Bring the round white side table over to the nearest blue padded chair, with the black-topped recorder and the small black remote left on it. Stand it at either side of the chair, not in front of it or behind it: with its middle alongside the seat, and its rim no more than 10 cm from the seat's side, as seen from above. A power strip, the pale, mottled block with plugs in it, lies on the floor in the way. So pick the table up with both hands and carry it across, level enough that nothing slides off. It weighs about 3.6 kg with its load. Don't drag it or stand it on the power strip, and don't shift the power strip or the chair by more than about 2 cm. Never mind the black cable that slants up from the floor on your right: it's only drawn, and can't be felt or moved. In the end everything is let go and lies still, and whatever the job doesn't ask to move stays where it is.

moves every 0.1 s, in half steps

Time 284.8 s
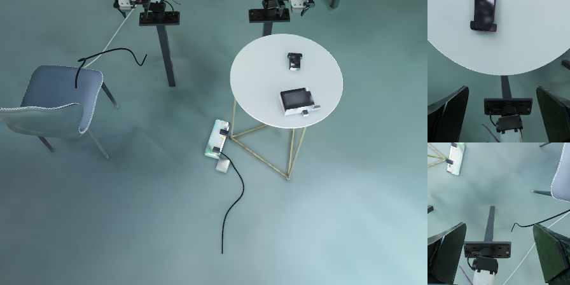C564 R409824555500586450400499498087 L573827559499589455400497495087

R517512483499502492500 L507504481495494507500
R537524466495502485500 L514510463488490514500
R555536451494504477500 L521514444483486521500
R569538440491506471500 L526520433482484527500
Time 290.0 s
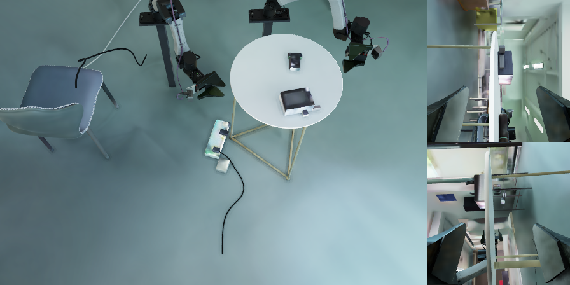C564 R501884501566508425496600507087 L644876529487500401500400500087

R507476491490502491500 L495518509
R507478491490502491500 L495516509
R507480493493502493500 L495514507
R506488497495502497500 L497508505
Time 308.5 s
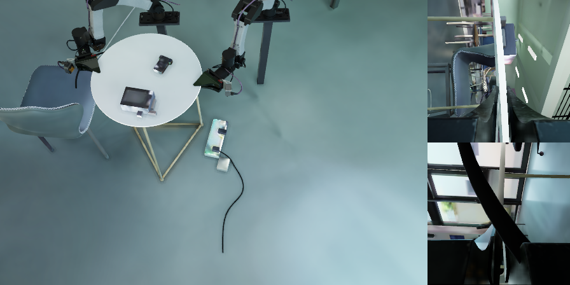C564 R357879525532498405498600497009 L469880507434493425506400503009

R490510504511500490518 L488512502512502486519
R479506507512502486540 L493506505512504486540
R467500511513502482528 L497504509516510485527
R452500518515506479538 L518508509518510487539
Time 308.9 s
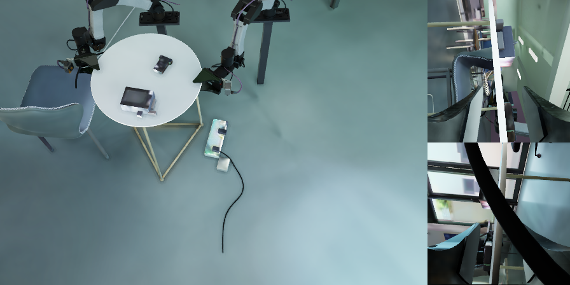C564 R356879525532497405493600495055 L468879506435491424505400507056

R441500522515508479524 L536508512518510487524
R426504530514512475526 L554512518520512489527
R423508535516512473514 L568520519520512489514
R442512528518508471508 L550520520520514489509
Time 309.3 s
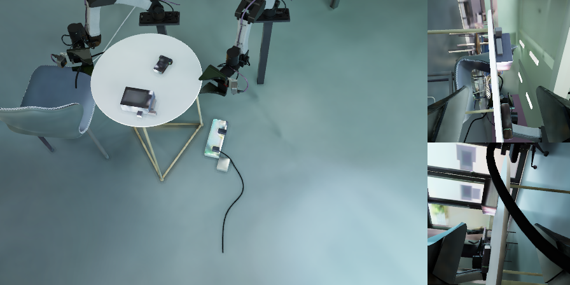C564 R347877528525496403488599493086 L477878505438493422504400507087

R449518524517506469500 L539516526519516491500
R457524521519504467500 L528512532519520491500
R455524522519504467500 L528510534519520491500
R459528521519504465500 L521510531519518491500
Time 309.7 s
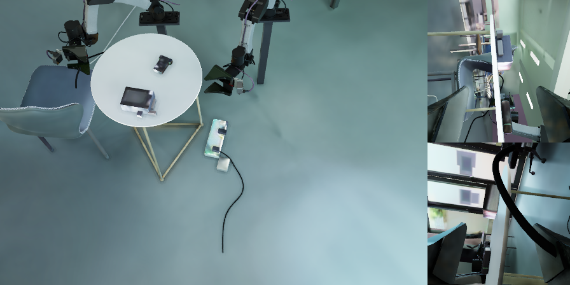C564 R342875530522496402487599493086 L482878505438493422503400506087

R463532520519502465500 L523512527519516493500
R469532519519502465500 L519516529519518493500
R469536519518502463500 L517518530519518493500
R469538519518502463500 L517518530521518493500
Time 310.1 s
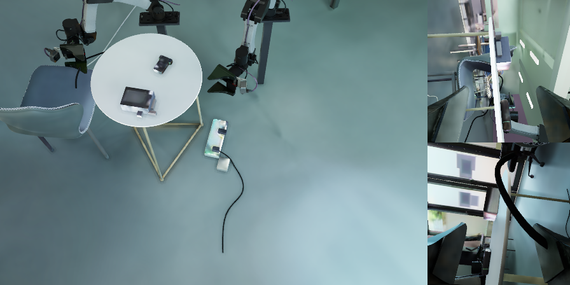C564 R339875532520496402486599493086 L486878506437492422503400507087

R472538517518500463500 L513516528521516493500
R472538517518500463500 L511516529521516493500
R474540516518500461500 L511514529521516493500
R476542516520500460500 L508516527521516493500
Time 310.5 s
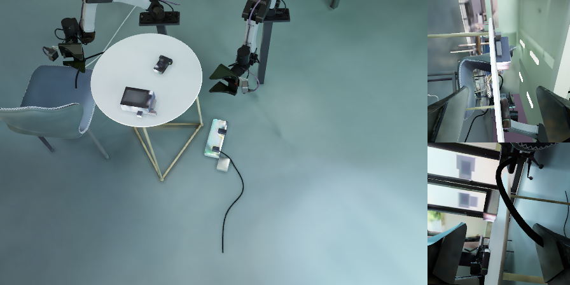C564 R337874532519496402485599493086 L487877506437492422503400507087

R480542515520500460500 L506516525521516493500
R484540513518500461500 L502518526521516493500
R484538513518500463500 L500518526521516493500
R486538512518500463500 L500518526521516493500
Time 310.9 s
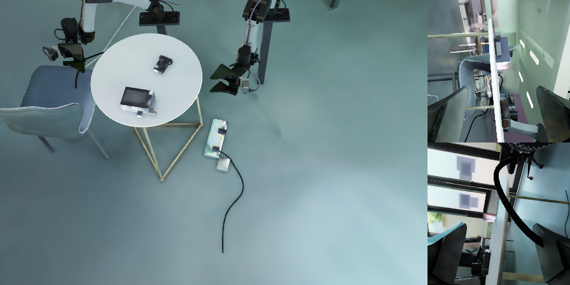C564 R337875533519496402487599494086 L488877506437492423503400507087

R486538512518500463500 L500518526521516493500
R487536510517500465500 L499520520521514493500
R491532508515498467500 L496528515521512493500
R496526503513498469500 L494542511523510492500
